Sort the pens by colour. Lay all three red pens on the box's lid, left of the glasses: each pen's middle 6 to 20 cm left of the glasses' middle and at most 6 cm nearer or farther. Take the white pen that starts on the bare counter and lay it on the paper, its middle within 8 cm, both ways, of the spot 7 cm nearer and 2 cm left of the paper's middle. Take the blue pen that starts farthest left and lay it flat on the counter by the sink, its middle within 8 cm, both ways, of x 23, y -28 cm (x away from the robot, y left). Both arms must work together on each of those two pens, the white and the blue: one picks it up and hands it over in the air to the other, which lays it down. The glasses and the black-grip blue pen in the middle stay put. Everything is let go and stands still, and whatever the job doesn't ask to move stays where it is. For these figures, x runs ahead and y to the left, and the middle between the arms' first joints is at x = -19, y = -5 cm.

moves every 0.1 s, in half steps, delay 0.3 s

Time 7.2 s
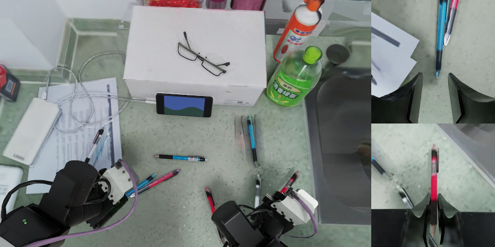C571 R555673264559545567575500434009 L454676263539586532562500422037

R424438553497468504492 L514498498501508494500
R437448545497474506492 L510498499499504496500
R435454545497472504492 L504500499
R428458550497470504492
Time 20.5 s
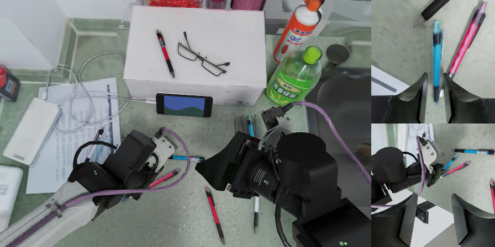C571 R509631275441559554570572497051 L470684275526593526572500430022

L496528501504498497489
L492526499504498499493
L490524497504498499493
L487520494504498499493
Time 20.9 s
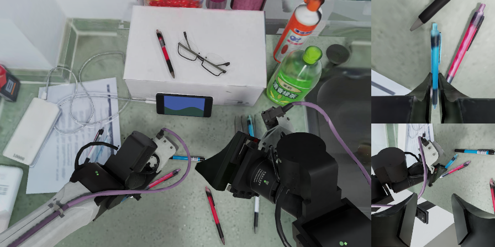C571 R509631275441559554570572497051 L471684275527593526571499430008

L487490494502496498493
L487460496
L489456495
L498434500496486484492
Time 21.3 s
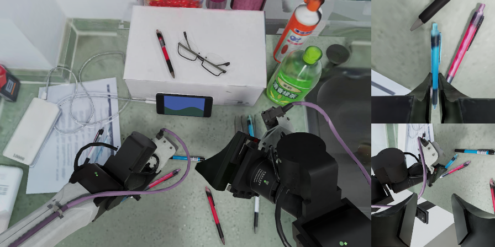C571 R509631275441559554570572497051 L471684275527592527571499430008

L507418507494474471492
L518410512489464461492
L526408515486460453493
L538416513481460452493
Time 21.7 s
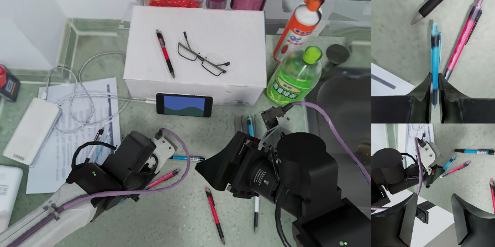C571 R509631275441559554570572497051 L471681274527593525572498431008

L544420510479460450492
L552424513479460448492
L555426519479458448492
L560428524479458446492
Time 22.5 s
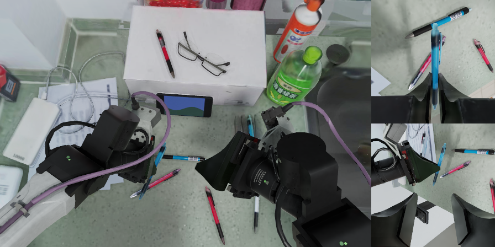C571 R509631275441559554570572497051 L480664280548584526586463464008

R461562511494500499500 L551454538492472459492
R448562517494500499500 L549454538493474461492
R440568518494500499500 L552454539495476460492
R456558518 L545458534495482464492
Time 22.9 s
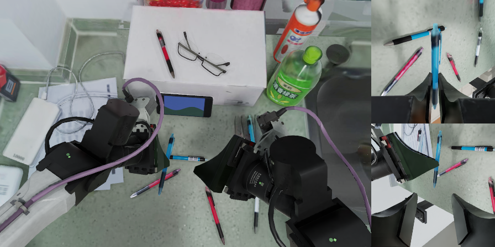C571 R508637275441561553570571496051 L488659283556577529583446484008

R464548517 L534462528500488472492
R466538519 L527464521503494477492
R464538517 L522466517506498481492
R468540514499504496500 L519468518506498483492
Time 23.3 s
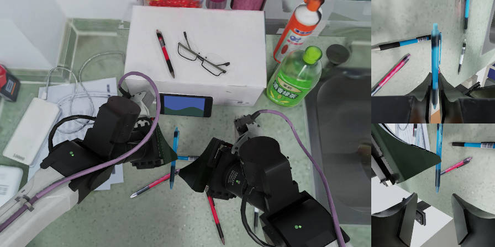C571 R501645275440563549570571494051 L492657286560573532578437496008

R474538514 L517470518506500483492
R478534513 L519470518506500483492
R480532513 L516474514506500485492
R482532513 L512480513505500489492
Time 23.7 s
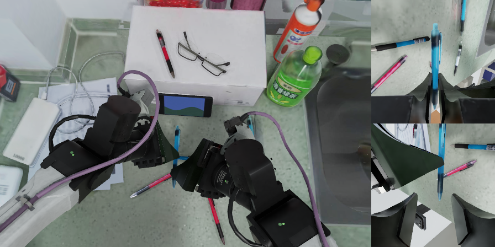C571 R497648275440563550570571495051 L493657287561572533577436498008

R481534511 L505488507503500494492
R481534509 L501494506
R485530508 L497498504
R489526508 L494502503
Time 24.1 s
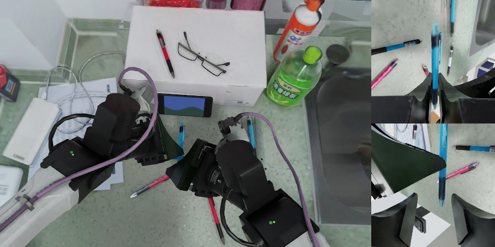C571 R494650276441563550570571495051 L495654288566567534572431496008

R493524507 L496502501
R495524507
R495524505
R494522503
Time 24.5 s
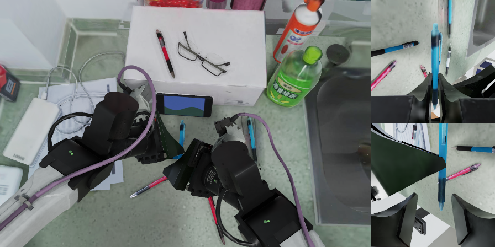C571 R493651276441563551570571495051 L495653289567566534571430496008

R496512503
R498504502
hold
hold
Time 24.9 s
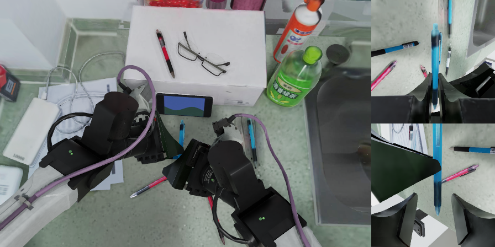C571 R492654277442564550571570493051 L495653289567566534571430496008

hold
hold
R504502499498500500460
R506504499498500500460
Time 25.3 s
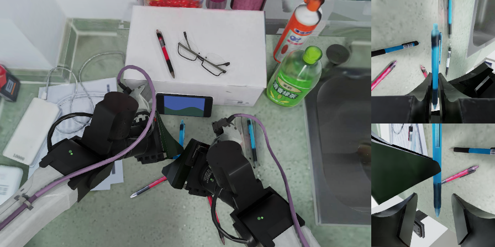C571 R492654277442564551571570493051 L495653289567566534571430496008

R506504499498500500465
R502500502498498502488
R500498502498498502493
R500498500498498502493
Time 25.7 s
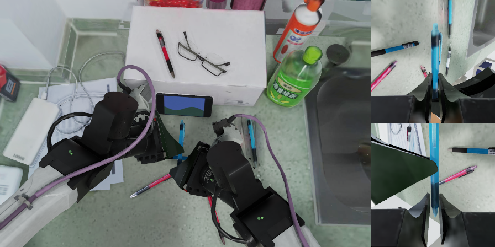C571 R493655277443564551572569493012 L495653289567566534571430496008

R498498498498498502493
R496498499
R496498499
R496498499
R498498498 L498500498500500502528
R498496498 L498498498500500500528
R518496498 L476478499500500500523
R540494499 L454458500
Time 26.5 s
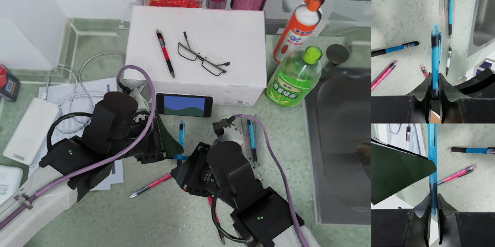C571 R493655277443565550572569493008 L495653289566566534572430496010

R542494498 L453454498
R562498494503500490494 L452450490508508503500
R576490492506496483494 L459450481517516504500
R583490489505496479494 L463458477519520506500
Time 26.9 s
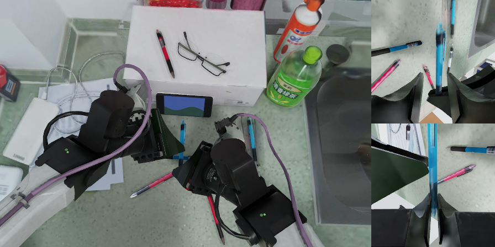C571 R495656278442565549571570491008 L492653290565568535572431498035

R595498489502496471494 L462474473523524507500
R597508487499494466494 L463494467524526511500
R601514486497492460494 L464510460522526513500
R604506494499494460494 L469516462524526513500
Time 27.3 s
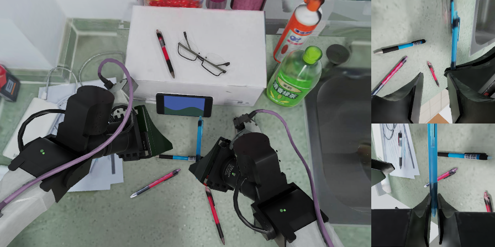C571 R505656280446567551574567490008 L486647290566566537573433490035

R603500502502494457494 L471514466526526511500
R605502504502494455494 L476512471530526510500
R610508505500496454494 L481508478531528508500
R612514505498496452494 L485506482535528507500
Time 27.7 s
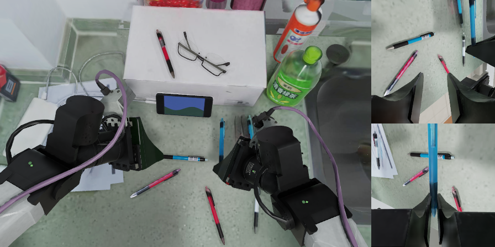C571 R518659280455575548582556490008 L481649284565567536576439476035

R614520507496496452494 L487506482535528507500
R611532503493496450494 L489508481535528507500
R611540501493498450494 L492506483537528507500
R609542502493498450494 L494508485537526507500
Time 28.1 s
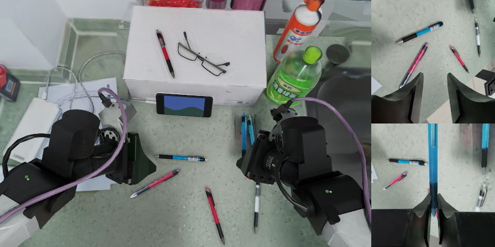C571 R530659283465580549589545492008 L478653280565568535576447463035

R599554503495498450494 L496510482537528507500
R589566500493498448494 L496510484537528507500
R579574500495498448494 L496512486537528507500
R562586498496498458494 L496514486540528509500
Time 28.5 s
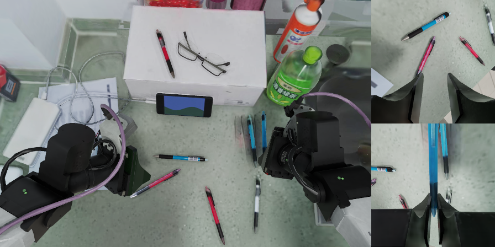C571 R545665286480586547596527491008 L475658276565567536573457447035

R548588496498498468494 L498516486540528509500
R536576497501500476494 L498512488538526509500
R529544502503500479494 L497516492542528509500
R525518505506500483494 L497518496544528510500
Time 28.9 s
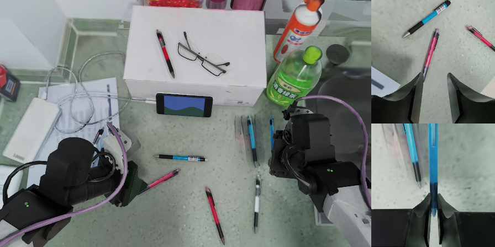C571 R553677286494590544599510492008 L473663272566566536567468433035

R525502505506500485494 L498514498538524509500
R524502497502500486494 L503510504533520506500
R523506491498502484494 L503504510531514504500
R522506487498502484494 L503508510527512502500
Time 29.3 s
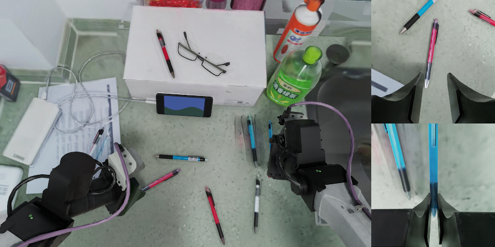C571 R554684286497590544599507493008 L472668269568565535559481422035

R520506487498502488494 L503508508523510503500
R515504490497500492494 L503508508521508503500
R511502492497500492494 L503514506517508504500
R509502491497500494494 L503518504515508504500
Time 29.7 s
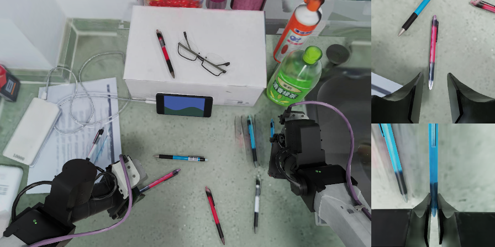C571 R556684287499589545600504492008 L472671269569563536554489416035

R505502491 L501516504512506502500
R505502491 L501514504508504503500
R503502492 L500508502508504503500
R503502492 L502506502506502501500
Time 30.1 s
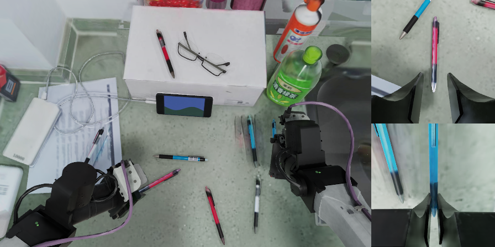C571 R557684287502589546600502493008 L472672269569561538550496414035

R503502492 L502506502
R501502492 L502508502
R501502492 L500508500
R501502492 L498506500
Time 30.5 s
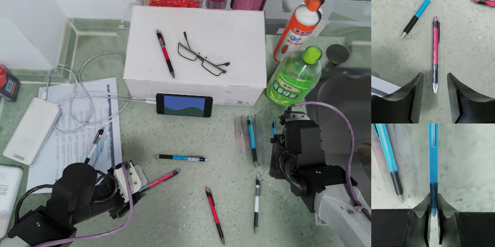C571 R557684287502589546600501493008 L472673269570561538550497413035

R501502494
R499502494
R497500496
R497500496
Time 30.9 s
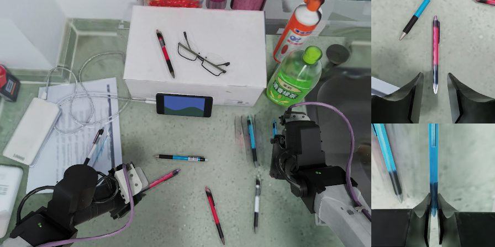C571 R558684287503589546600501493008 L472673269570561538549499413035

hold
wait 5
R498498498498500500522 L502518498
R498498498498500500522 L503536496
R500496500500500500517 L503544496
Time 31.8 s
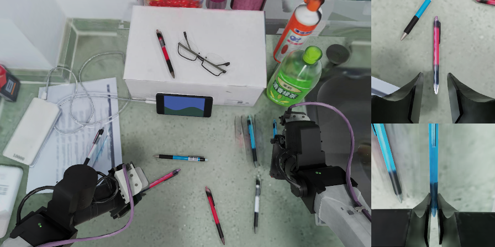C571 R558684287503589546600501493008 L472673270570560539549499413035

R501494504 L504538501
R501464504 L507520509
R501436504 L508512513505500495500
R499434510 L508504511505500495500
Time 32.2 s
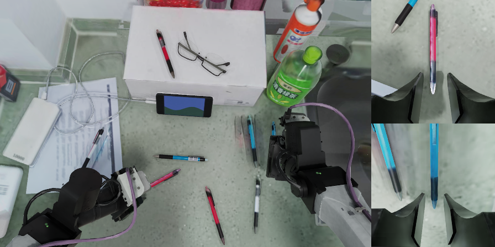C571 R557684286503589545600501493028 L471680267569563537549498413035

R485420510510502501500 L505506507
R473414498510504503500 L502512502
R468416490508504503500 L500516500
R457438480508506503509 L500520498498500500464
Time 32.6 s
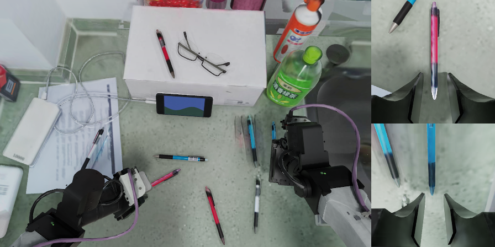C571 R558681281504592539600499493028 L472683269569561538549499413035

R452464470508508503509 L497524494496500503464
R448486459506510503506 L493526493495498505482
R451504448504510503500 L489528491493498505493
R453512450506512503500 L488528487491498507493
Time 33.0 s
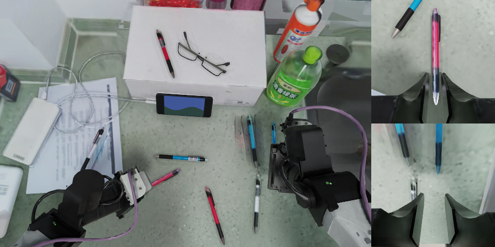C571 R554672275504593538600499493033 L473683270571558540548501412013

R451514454509512505500 L488528485491498507493
R463504483511512505500 L486526484489498508493
R477492509513510506500 L486522484489498508493
R488484528515510506500 L486492486489498508493
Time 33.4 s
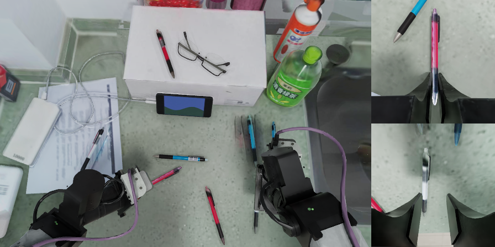C571 R547675263505594533600497493036 L474683271572556541548502412008

R490484530515508506500 L486462486489496508493
R490484528515506506500 L486460486489496508493
R488484528515506506500 L495434505495484505493
R490486528515504504500 L500422518494470503493
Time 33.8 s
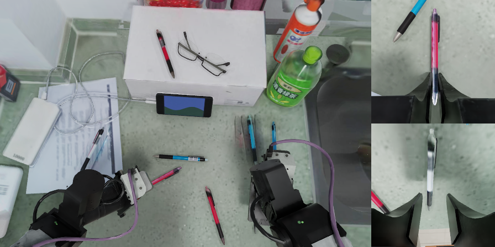C571 R545677259506594532600497491036 L473682270571558540548501412008

R489488526513502504500 L500430518494470503493
R490492519508500503500 L500422530494462501493
R492494513506500503500 L495424539492456501493
R495494509 L495434535492460501493
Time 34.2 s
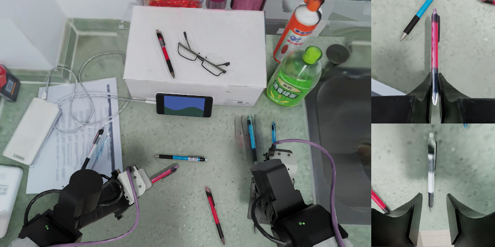C571 R544676260506593535599498488036 L473674271568559544553502415008

R495496505 L495426541496456499493
R496496503 L494424545496454499493
L495430541496458499493
L497428551496456499493
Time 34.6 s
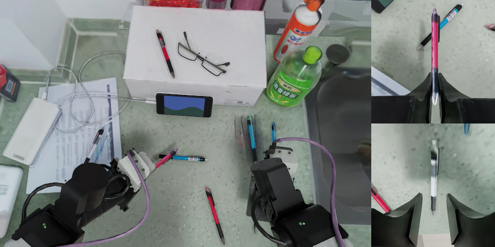C571 R544675262505592538599500487036 L475665276559560553566502425008

L493440553494454501493
L494456543492458501493
L491454550492456501493
L489452554492454501493
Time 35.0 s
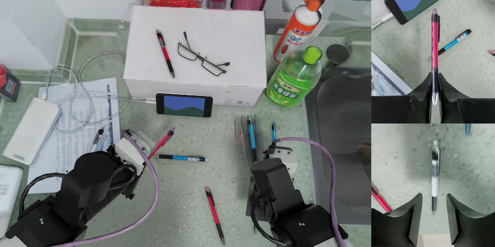C571 R543675262505592538599500487036 L476654284550558564578502438008

L491456552494458501493
L487456556496456501493
L484462559494454503493
L485466552494460503493
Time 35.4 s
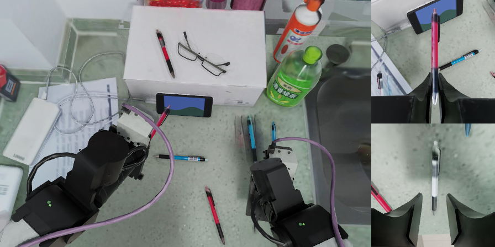C571 R543675262505592538599500487036 L478646293537559572588501453008

L480470559494456501493
L473474566494452501493
L474478560496458501493
L469488567496454503493
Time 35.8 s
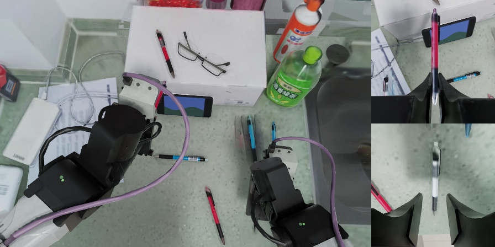C571 R543675262505592539599500487036 L479640302525559577595501469008

L457494572494450503493
L459494568496456503493
L453502569496454503493
L448508567494450503493
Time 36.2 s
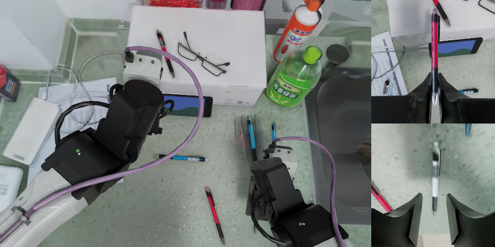C571 R543675262505592539599500487036 L480638312512559580599500485008

L456504562496456503493
L454518563496466503493
L449528557495476505493
L454526563497482504493
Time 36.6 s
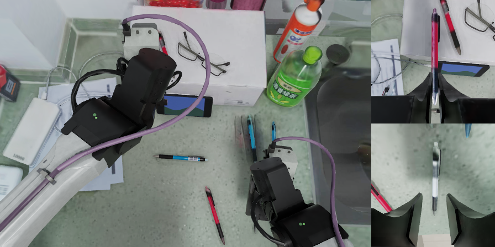C571 R543675262505592539599500487036 L478637325498559581600500503008

L459522554497486504493
L467522541497490504493
L473522528496494503493
L477522523496496503493
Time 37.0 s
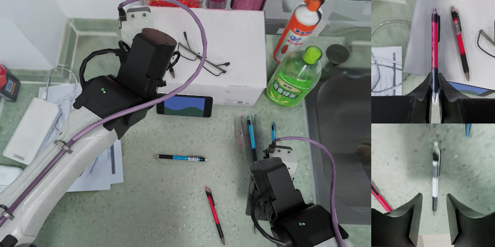C571 R543675262505592539599500487036 L475642335490559580599500513008

L479520523
L481516525
L485512526
L489508526
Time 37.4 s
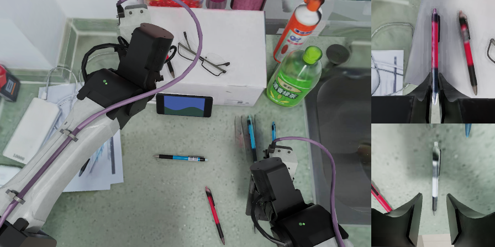C571 R543675262505592539599500487036 L473646339487560579599501515008

L492504527
L492504529
L491504525
L489502522
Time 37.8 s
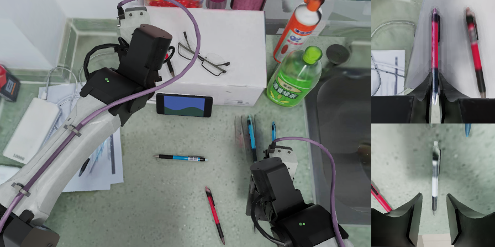C571 R543675262505592538599500487036 L472649340486562578599503515008

L490500517
L490500515
L490500515
L490500515
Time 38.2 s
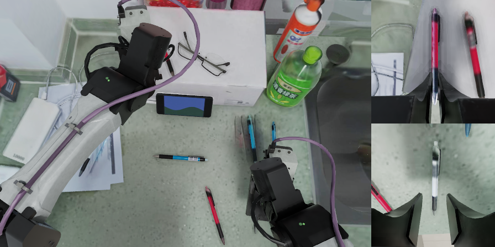C571 R543675262505592538599500487036 L472650341487561578599502515008

L489500512
L493500505
hold
hold
hold
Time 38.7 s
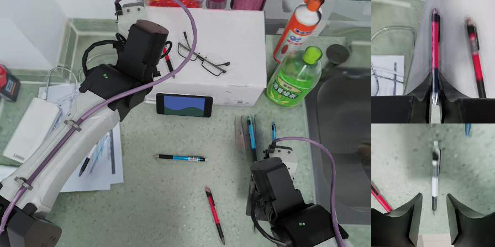C571 R543675262505592538599500487036 L470650343486560578599501516008

R501520496500502500500 L502500498500500500516
R503538490500506498500 L502498500500500500516
R503550490 L502498500500500500513
R503558492 L502496500
R502552500 L501486490
